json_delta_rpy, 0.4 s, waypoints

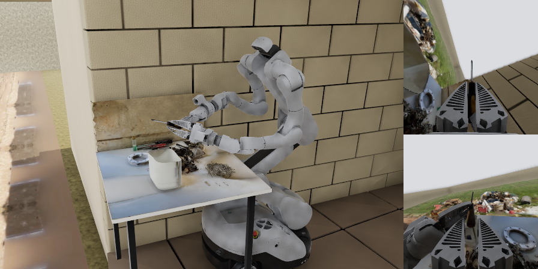R 483 -1 238, 87 44 -20, 41 -89 -19, 39. L 543 32 258, 80 -55 25, -36 -11 93, 22. Camera 987 1681 827, -33 -88 -34, -94 35 0

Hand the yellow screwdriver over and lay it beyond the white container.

{"right": {"position": {"x": -30.5, "y": -32.1, "z": 2.2}, "rotation": {"roll": -1.4, "pitch": 0.3, "yaw": -3.4}}, "left": {"position": {"x": -0.8, "y": 9.4, "z": 2.7}, "rotation": {"roll": 0.3, "pitch": 0.0, "yaw": 0.0}, "grip": 0.00}}
